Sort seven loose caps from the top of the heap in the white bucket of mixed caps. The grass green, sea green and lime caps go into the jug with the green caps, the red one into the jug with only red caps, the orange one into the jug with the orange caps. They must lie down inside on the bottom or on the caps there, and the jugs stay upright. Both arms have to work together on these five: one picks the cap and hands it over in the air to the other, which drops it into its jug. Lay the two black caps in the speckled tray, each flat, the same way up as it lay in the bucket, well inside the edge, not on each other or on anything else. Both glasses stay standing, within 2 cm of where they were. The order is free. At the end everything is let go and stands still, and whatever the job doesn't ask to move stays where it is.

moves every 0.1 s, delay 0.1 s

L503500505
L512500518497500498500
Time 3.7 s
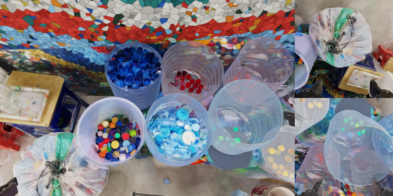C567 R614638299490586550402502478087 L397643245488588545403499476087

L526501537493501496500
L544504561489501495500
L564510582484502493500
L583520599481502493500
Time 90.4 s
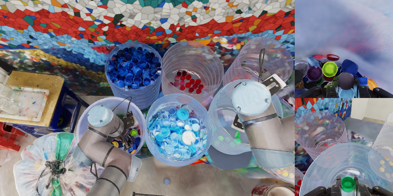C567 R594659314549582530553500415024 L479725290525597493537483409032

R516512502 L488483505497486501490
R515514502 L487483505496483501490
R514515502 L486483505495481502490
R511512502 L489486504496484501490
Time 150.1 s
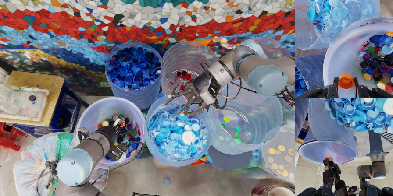C567 R517656304424549457553507416049 L472681299523577560447562441029

R478502496492500506500 L510481494510510492490
R477502496492500506500 L511480494511510492490
R477502496493500506500 L510481494511510492490
R476502496493500506500 L511480494510509492490
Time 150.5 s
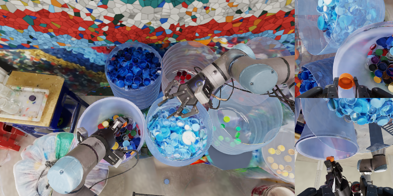C567 R512657302422542453553504415049 L475676298533570564447570452029

R476501496494500505500 L511480494510508491490
R476502496494500505500 L511479494510507491490
R476502496495500504500 L511480494509506491490
R477502496495500504500 L510480494509506491490
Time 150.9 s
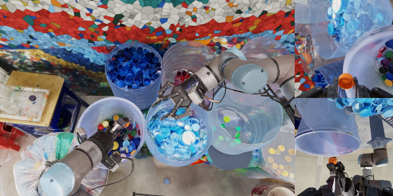C567 R507657301420536451553502415049 L478671297542561567449577462029

R479502496496500503500 L510482494507505492490
R480501496497500502500 L509483495506504492490
R482501496 L508486495505503493490
R483501497 L507487496504502494490
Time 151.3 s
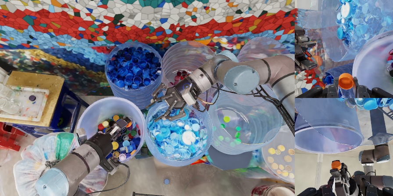C567 R501658300419532450553500415049 L480666296549553569453583469029

R485501497 L507489496503501494490
R486502498 L506490497503501495490
R489502498 L505492497502501496490
R490502498 L505493497502501496490
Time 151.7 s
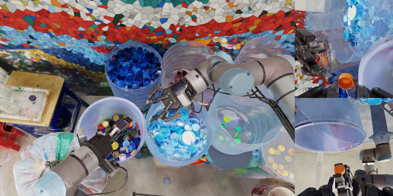C567 R498658299419531450553500415049 L482663295552548570457586473029

R491502498 L505494498502501497490
R491501498 L505495498501501497490
R492501498 L504495498
R492501499 L504496498501501498490
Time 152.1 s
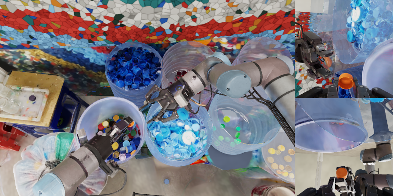C567 R496658298419531450553500415049 L483660295554546571459588475029

R493502499 L503496498
R494502499 L503496499
R495502499 L502497499
R495501499 L502498499
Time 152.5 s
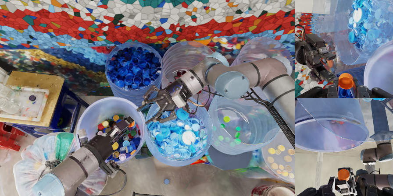C567 R494658298419531450553500415049 L484660295555545570460588476029

R495501499 L502498499
R495501499 L501498499501500499490
R495501499 L501498500
R495502499
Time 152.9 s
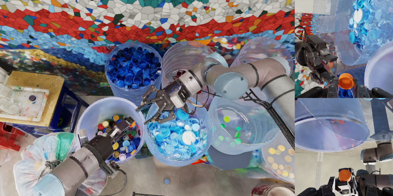C567 R493658298419531450553500415049 L484659295556544571460589476029

R495502499
R496502499
R496501499 L500502499
R496501499
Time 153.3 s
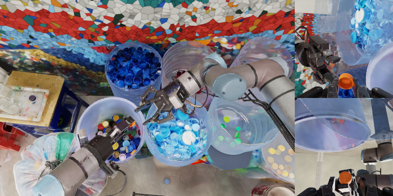C567 R492658297419531450553500415049 L484658295556543571461589477029

R496501499
R496501500
R497501500
R498501500
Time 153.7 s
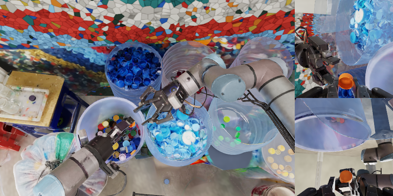C567 R491658297419531450553500415049 L484659294556543571461589476029

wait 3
R495503498
R491506496
R487508494
R485509492
